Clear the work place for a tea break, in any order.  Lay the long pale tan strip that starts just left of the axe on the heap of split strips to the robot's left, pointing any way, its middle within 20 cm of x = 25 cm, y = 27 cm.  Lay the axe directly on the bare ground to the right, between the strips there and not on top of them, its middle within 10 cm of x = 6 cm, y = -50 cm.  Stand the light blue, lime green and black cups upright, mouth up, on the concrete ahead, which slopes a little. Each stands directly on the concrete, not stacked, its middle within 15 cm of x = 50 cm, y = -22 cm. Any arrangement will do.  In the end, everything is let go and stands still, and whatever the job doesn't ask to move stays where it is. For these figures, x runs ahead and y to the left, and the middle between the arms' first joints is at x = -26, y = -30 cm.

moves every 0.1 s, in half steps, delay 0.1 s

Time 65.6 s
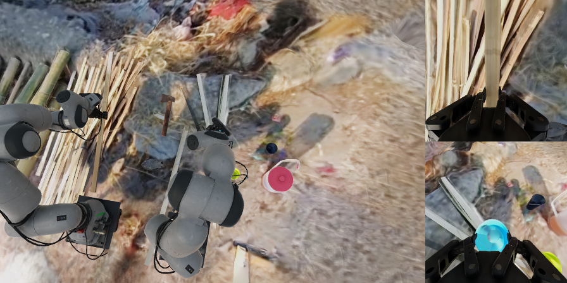C577 R515808335542584534566497425072e495661247 L331825365504600507600496497033e332670288

R430472538497478500490 L419514534
R423470545497476500490 L411514537
R437472540498480501490 L423514533
R435474544498480501490 L419516534496500501490
R432476546498478501490 L414518535
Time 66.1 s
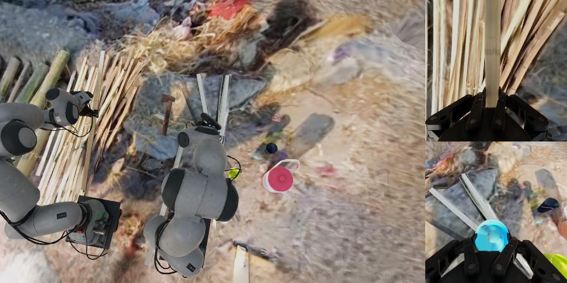C577 R503806341538584539574497433072e491660249 L318827368503600506600497496033e327673289

R424478553498476501490 L409520537
R435482544498480501490 L423518533
R432486546498480501490 L419522534497498503490
R429490549497478503490 L416526533
R421492555496476501490 L410530536
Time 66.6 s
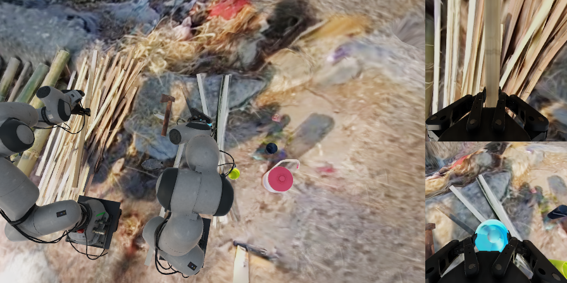C577 R490803350534583544582497443072e487661252 L302829372502600506600499496033e320678291

R434494549497480503490 L425526531
R431494552497480503490 L431532529
R430494553498480501490 L436538527
R421494558497478500490 L436544527
R434494549497480500490 L448538525
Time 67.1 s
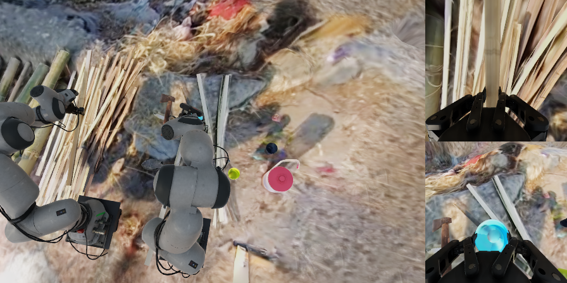C577 R478802357530583548588496452072e485663255 L291833374501600506600500497033e316684293

R433496551497480500490 L463540521
R433496553497480500490 L476542518
R426496559497478500490 L484544516496500501490
R438496551497482500490 L487538513
R435496554497480500490 L487532513
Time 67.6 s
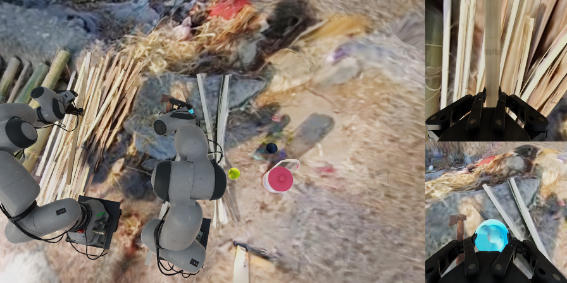C577 R463801366523583551593496464072e483666260 L286841376501600505600499496033e313691296

R434498555497480500490 L487526513
R425496560497478500490 L487522513
R438498551498482501490 L487518513
R435498554498480501490 L487518513
R432498556499480498490 L487520513
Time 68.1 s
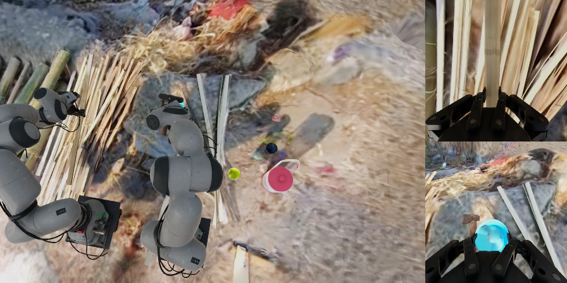C577 R451801374517582554597496475072e480671265 L286845376501600504600499496033e312695297

R423498561497476500490 L487522513
R435498554498480501490 L487518513
R434500555498480501490 L487514513
R432500559498480501490 L487512513
R423500564498478501490 L489512512
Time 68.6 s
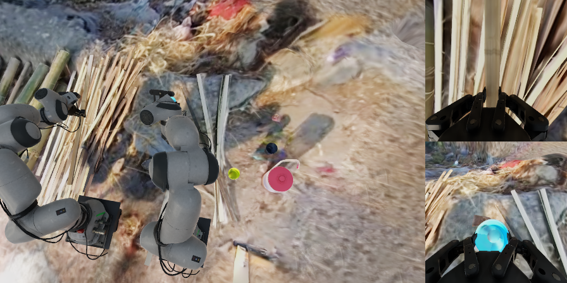C577 R438801382512582556599495487072e478676270 L286846376501600504600499496033e312696297

R437500555498482501490 L491512510
R434502558498480501490 L492512509
R432502559498478501490 L491512508
R424502565498476501490 L492512506
R438502557500482503490 L492512506
